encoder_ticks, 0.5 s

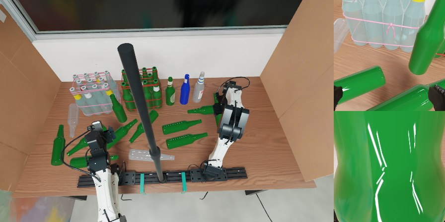R joints -19 109 87 -66 -2 -25, 342 -372 118, 5 1 -100, 9 -100 -1, 66. L joints 16 20 26 -32 -1 -1, 215 319 212, 86 28 -43, 30 -95 -1, 90. Camera -200 -23 1008, 55 -1 -84, -4 -100 -1
1828,3290,3038,1293,2025,1768,66,2227,2271,2340,1686,2032,2040,90

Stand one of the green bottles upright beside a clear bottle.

1810,3233,3018,1296,2000,1743,25,2227,2271,2340,1686,2032,2040,91
